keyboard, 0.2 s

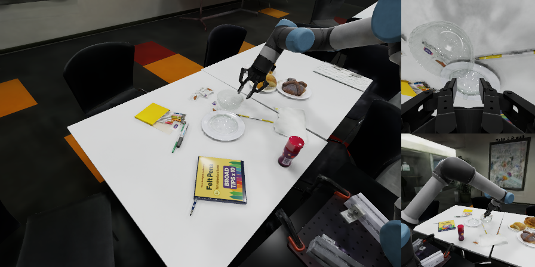R 225 497 749, -43 84 -33, 82 21 -54, 34. Camera 605, 5 71 70, 100 -7 0

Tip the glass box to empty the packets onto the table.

> a4 r16 s1 i4 l2
